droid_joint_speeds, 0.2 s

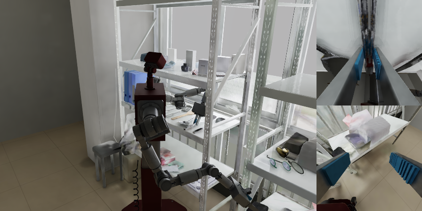R joints 114 -87 73 76 -7 -53 -159, 516 -390 -106, 74 -3 -67, -2 -100 2, 74. L joints 20 69 -51 -52 -70 123 -62, 354 391 15, -34 -25 -91, 60 -80 0, 17. Torso joints 206. Base. Head 50 46. Camera -23 -1387 825, 4 94 -34, 100 -4 0

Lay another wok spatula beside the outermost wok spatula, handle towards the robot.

[0.00, 0.00, 0.00, 0.00, 0.00, 0.00, 0.00, 0.00, 0.00, 0.00, 0.00, 0.00, 0.00, 0.00, 0.00, 0.61, 0.000, 0.000, 0.000, 0.00, 0.00, 0.00]
